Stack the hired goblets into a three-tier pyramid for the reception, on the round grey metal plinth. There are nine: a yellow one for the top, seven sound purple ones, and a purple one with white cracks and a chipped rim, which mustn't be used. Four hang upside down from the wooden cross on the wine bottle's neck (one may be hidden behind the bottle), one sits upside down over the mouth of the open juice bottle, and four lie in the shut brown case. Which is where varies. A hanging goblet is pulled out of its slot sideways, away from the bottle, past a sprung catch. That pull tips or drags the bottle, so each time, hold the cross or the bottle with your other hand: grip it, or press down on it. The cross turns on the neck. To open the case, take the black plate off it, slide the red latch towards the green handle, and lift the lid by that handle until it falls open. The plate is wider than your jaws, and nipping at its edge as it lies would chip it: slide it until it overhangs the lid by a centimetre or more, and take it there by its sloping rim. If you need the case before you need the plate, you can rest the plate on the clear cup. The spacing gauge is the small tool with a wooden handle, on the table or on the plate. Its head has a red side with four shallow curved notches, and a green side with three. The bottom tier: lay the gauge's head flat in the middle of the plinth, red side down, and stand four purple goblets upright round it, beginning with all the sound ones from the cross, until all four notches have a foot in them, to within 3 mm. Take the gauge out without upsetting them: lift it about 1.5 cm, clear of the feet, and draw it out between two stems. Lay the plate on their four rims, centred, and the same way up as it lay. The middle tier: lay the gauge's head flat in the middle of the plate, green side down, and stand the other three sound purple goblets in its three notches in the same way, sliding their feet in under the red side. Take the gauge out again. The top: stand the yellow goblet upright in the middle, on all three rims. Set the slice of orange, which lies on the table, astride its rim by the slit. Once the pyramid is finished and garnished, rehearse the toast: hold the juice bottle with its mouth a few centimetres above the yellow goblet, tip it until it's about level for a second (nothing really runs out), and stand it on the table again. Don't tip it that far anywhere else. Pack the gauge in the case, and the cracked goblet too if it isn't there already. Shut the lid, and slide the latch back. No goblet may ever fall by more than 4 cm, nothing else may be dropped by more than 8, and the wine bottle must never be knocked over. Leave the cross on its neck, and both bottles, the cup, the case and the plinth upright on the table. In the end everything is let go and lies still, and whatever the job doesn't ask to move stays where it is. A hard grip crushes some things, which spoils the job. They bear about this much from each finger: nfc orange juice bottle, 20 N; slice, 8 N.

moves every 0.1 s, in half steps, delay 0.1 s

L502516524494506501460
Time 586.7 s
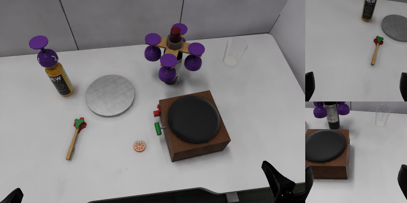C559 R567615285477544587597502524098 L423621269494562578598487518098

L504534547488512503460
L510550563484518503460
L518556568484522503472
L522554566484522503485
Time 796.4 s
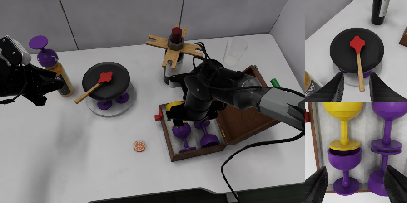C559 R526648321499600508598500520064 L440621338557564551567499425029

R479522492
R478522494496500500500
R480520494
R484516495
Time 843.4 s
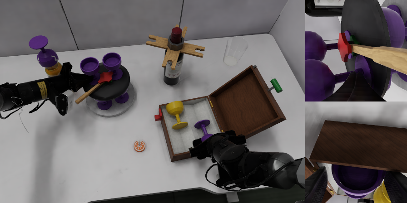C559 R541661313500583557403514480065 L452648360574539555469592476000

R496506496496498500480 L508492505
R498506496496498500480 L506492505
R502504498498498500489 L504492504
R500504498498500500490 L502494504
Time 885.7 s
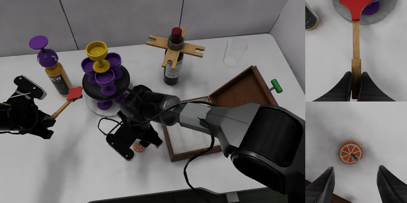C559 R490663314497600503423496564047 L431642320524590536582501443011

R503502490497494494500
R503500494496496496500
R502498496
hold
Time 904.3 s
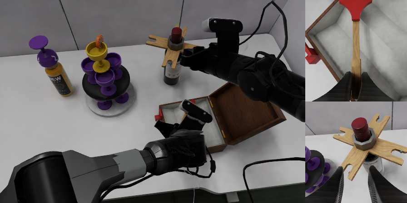C559 R526611352460554574591530527027 L518659317499588548585526455011

R563514470481504488500 L502516504
R563512466483502488500 L502512504
R568512462481500488500 L501508506
R578512455477498486500 L501508506
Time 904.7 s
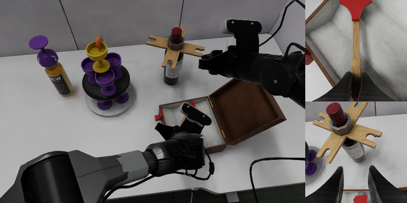C559 R537613348466564569594525522027 L518662317499587548585526455011

R560510463481498490500 L499504506
R560508463483496490500 L498502504
R566504464485494491500 L498502504
R576502459485492491500 L496500504
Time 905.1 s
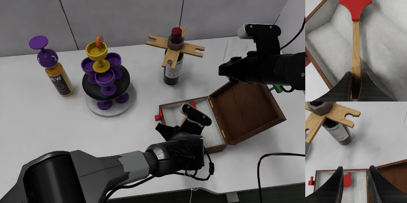C559 R549615342470574560595522521027 L519663317500587549585525455011

R557500467489494493500 L496500504
R557502469488494495500 L496500504
R565504472490496495500 L496500502
R577506469489496493500
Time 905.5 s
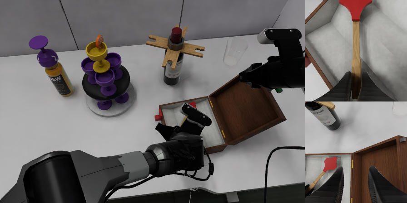C559 R560616337472580553596520522027 L519663317500587550585526454011

R558504475492496495500
R558508475492498495500
R564512476492500497500
R564512478492500497500
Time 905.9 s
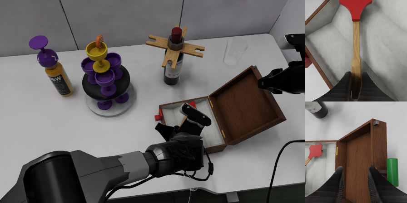C559 R571618333474583548596518522027 L518663317500586550585526455011

R560514477494500497500 L500500500500500500514
R556516479494502499500 L500500500500500500511
R537512487 L502500500500500500505
R515512491
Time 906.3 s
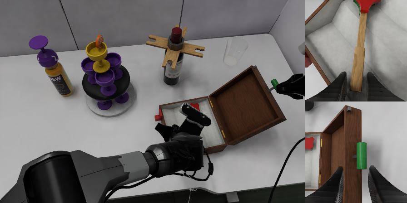C559 R582619330476585547597516520027 L518663317500586550585526455022

R501508494 L501478486
R498508496 L501456472
R498508496 L484440476500502498500
R498508496 L469432487500502496500
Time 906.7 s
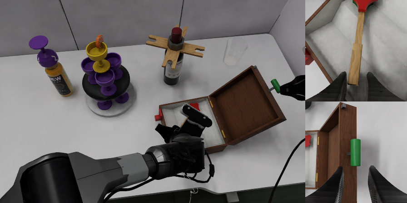C559 R583620329476585547597516520027 L518660316500586551585526455022

R496506496 L449434505501502494508
R498506498 L438438516503502492508
R498504498 L436442522503502490500
L435446526505504486500
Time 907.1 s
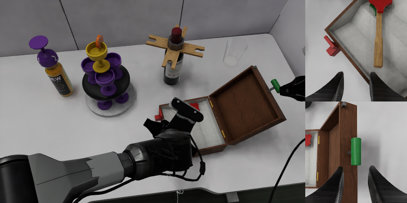C559 R583620329475585546596517520027 L510650316502586551585525454029

L435450528505504484500
L433452530505506484500
L454462524505506488500
L451466526507504487500
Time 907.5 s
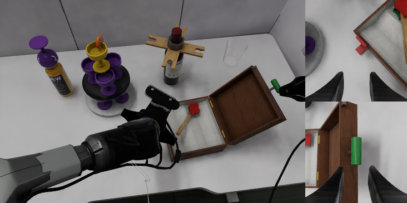C559 R583621329475585546596518520027 L498643320508584553587520454029

L445468527509504485500
L435466530510504481500
L449470528509504485500
L449470530511504485500
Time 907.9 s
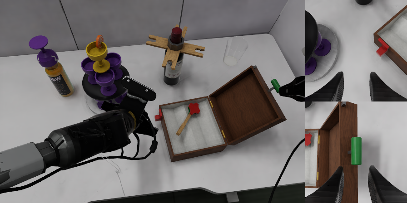C559 R583621329475585546596518520027 L488640324515582556588515455029

L443472531514504483500
L435470534516502481500
L449474528513502485500
L449474528516502483500
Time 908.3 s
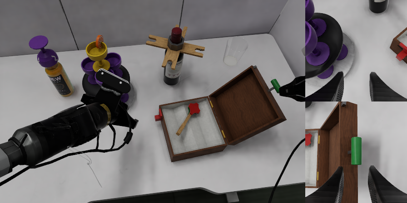C559 R583621329475585546596518520027 L477637329521577561589512455029

L443474529520500482500
L432472536524500480500
L447474529520500484500
L447472529521500486500
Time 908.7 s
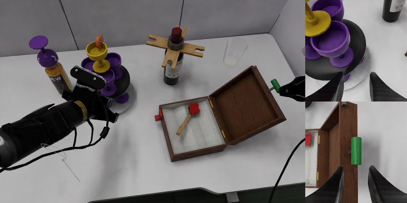C559 R583621329475585546596518520027 L467635334526569567590508457029

L441470529524498484500
L431466534528496484500
L447470527525498488500
L445468529525496486500
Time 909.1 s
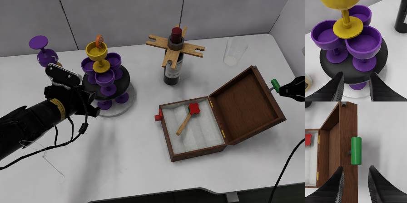C559 R583621329475585546596518520027 L456633338529560574591506459029

L439466531530494485500
L428464536532492483500
L424464537534492485500
L424468539534492485500
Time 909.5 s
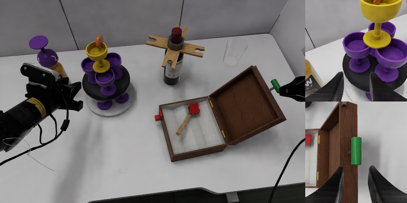C559 R583621329475585546596518520027 L445628343530547583593504464029

L428470536531492487500
L435470534531492487500
L441470533529494489500
L447472529527494490500
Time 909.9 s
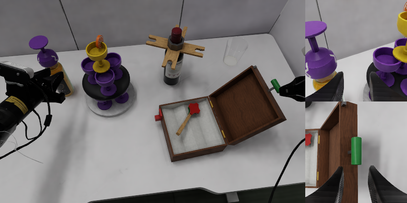C559 R583621329475585546596518520027 L434625349529531590595502469029

L455474526523494492500
L468474523519496494500
L472474522518496496500
L474474522516496495500
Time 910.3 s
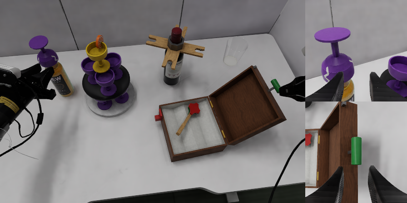C559 R583621329475585546596518520027 L428624351528522593596500471029

L476476520516496497500
L476476520514496497500
L476476518514496497500
L476478518514496497500
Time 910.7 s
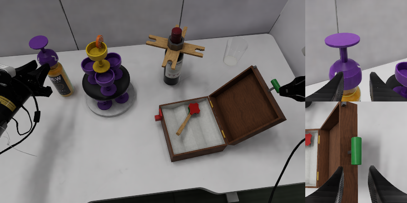C559 R583621329475585546596518520027 L425622353528517595596499472029

L478478518514496497500
L483480514512496499500
L487482511510496499500
L489482509508496499500
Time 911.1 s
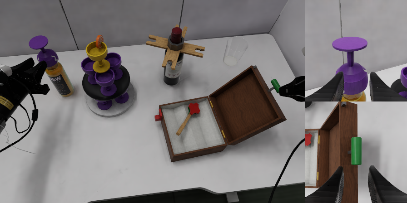C559 R583621329475585546596518520027 L423621355527513595596499473029

L491484509506496501500
L491486509506498501500
L491486507506498501500
L493488505
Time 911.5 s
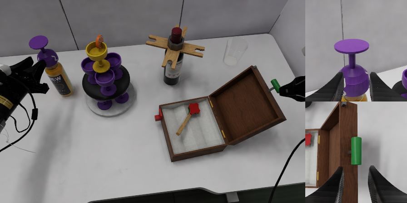C559 R583621329475585546596518520027 L423621355527512596596499473029

L496492504
L498496502
hold
hold
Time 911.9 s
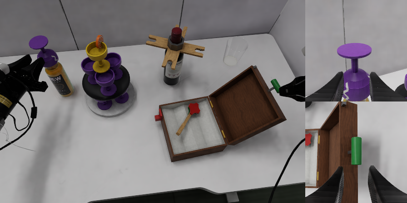C559 R583621329475585546596518520027 L422619356526511596597500474029

hold
L503502516
L507502531
L508502527
L510506525
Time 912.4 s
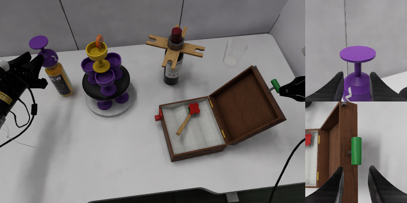C559 R583621329475585546596518520027 L422619358526509596597500474029

L510510525
L510510525
L509508517
L507508515
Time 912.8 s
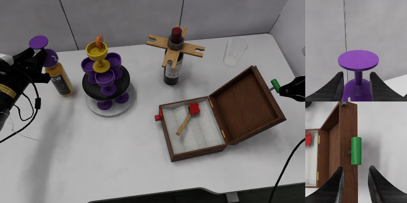C559 R583621329475585546596518520027 L422619362526509596597500474029

L507508515
L509508517
L509508517
L509508517
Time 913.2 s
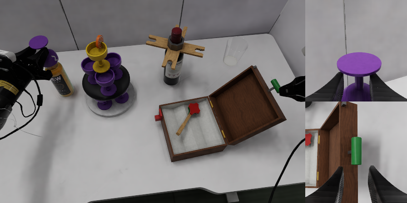C559 R583621329475585546596518520027 L423619365526509596597500474029

L507508513
L505508507
L506508503
L506506501
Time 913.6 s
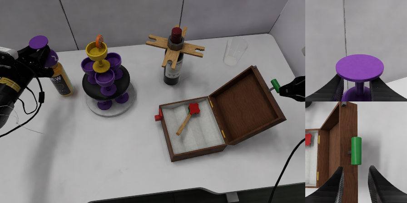C559 R583621329475585546596518520027 L423620367526509596597500474029

L506506501
L504506500
L504504500
L502502500500500500471
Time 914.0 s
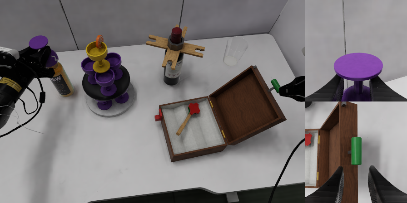C559 R583621329475585546596518520027 L424620367526510596597500474029

L502500500500500500471
L500500500500500500485
L500500500500500500490
L500500500500500500490
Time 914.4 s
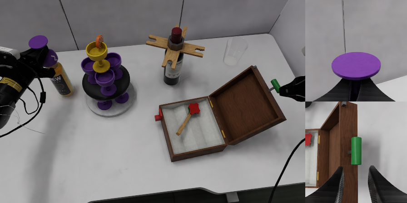C559 R583621329475585546596518520026 L424621367526510596597500474010

L500500500500500500490
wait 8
L500482498
L500464498
L500450498
L502436496
L520440482500504498490
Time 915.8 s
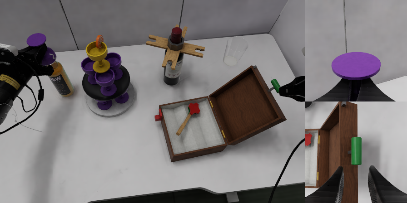C559 R583621329475585546596518520026 L423618367525512596597500475010

L537450467498504496490
L557466453491504493490
L570482442485502491490
L566492442481500488490
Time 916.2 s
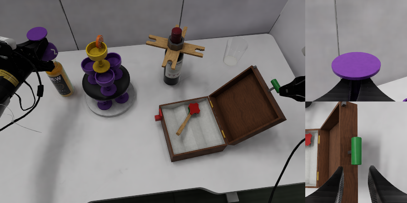C559 R583621329475585546596518520026 L430610363527514595596498473010

L562496439479500486490
L558498435477498486490
L558500431475498486490
L541500449483498488490
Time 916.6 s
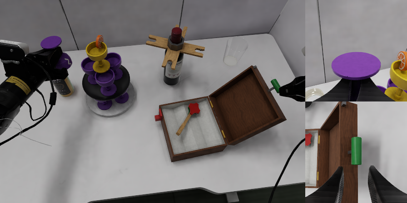C559 R583621329475585546596518520026 L441610353528524593596490474010

L537504447481498488490
L542508440479498486490
L551510428473500484490
L558516431469500483490
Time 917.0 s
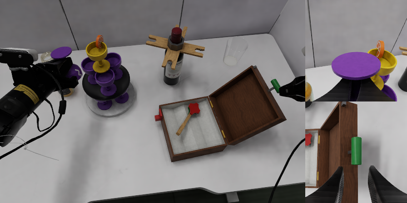C559 R583621329475585546596518520026 L449610345529533590595482476010

L562522435465500483490
L549520450471500485490
L554522461469500487490
L563518470467500489490
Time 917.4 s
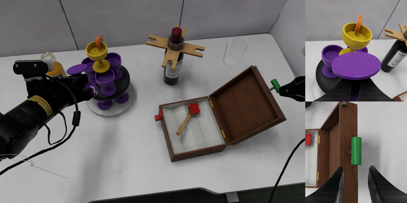C559 R583621329475585546596518520026 L458615335533546582593471479010

L556510479473500489490
L561518488472500493490
L569526492470502495490
L569526494470502495490
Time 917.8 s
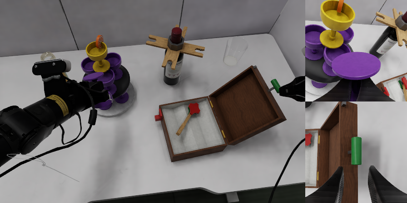C559 R583621329475585546596518520026 L467617332535556575592464484010

L573524497472502497490
L578522499472502497490
L584522502472502499490
L558514501478500498490
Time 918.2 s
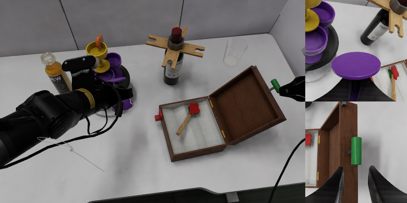C559 R583621329475585546596518520026 L482622331537568563591461489010

L559516495478500498490
L565518494478502500490
L581520491476502500490
L559514493482500500490
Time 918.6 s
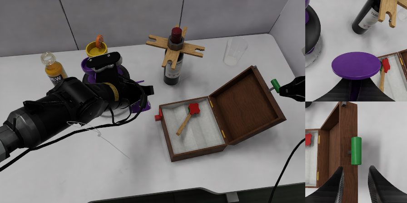C559 R583621329475585546596518520026 L493625331538576553591459493010

L557516489480500500490
L563518488478500500490
L578524483476500500490
L558518485482500500490
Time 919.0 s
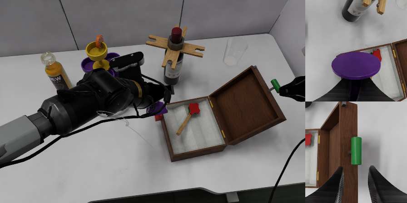C559 R583621329475585546596518520026 L502628330538581545591459496010

L556520485482500500490
L560522483480500500490
L574528481476500502490
L554522483482500500490
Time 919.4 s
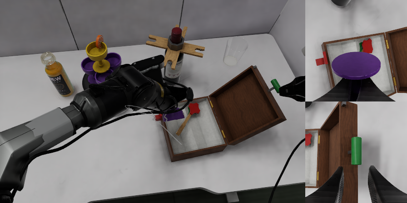C559 R583621329475585546596518520026 L515633327538586534592460500010

L552526481482498502490
L558528481482498502490
L570534478478498502490
L550526480484498501490
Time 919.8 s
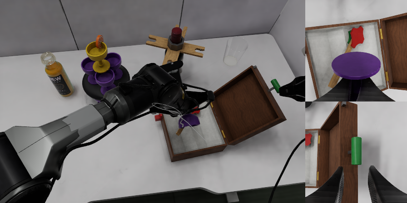C559 R583621329475585546596518520026 L525638325537590524592461504010

L548530482484498501490
L553534487484496501490
L551530491484496501490
L541538490486496501490
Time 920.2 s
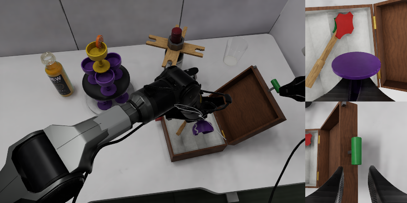C559 R583621329475585546596518520026 L533643323536591517592462508010

L533542491490496501490
L520546498494498499490
L510550501
L504546502
